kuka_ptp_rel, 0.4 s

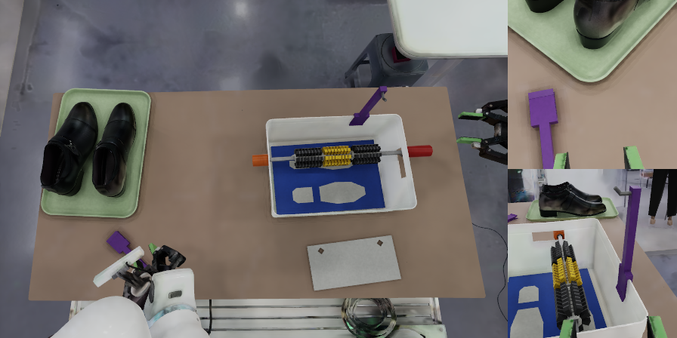R joints -58 18 27 -115 62 86 -136, 538 -458 224, 18 97 -19, 98 -17 8, 50. L joints -62 -33 -1 -159 46 105 -124, 279 232 161, 50 48 -72, 68 -73 -1, 36. Camera 305 3 847, 23 -1 -97, -2 -100 0

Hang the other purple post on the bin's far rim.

R: GRIP(49.7)
L: PTP_REL {A1 -0.06, A2 0.90, A3 -2.08, A4 -4.63, A5 -1.84, A6 2.17, A7 -5.92}
L: GRIP(35.6)
